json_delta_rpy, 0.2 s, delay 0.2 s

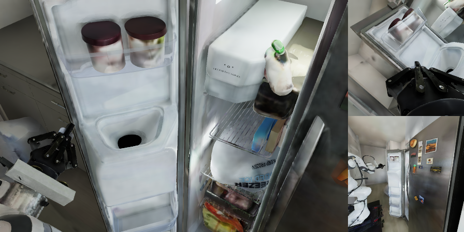R 346 398 387, 96 21 20, 29 -60 -74, 0. Camera 41 -87 905, 63 38 -68, 51 -86 0

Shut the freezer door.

{"arm": {"position": {"x": -6.1, "y": 23.2, "z": 12.9}, "rotation": {"roll": 3.3, "pitch": 0.3, "yaw": 1.0}}}
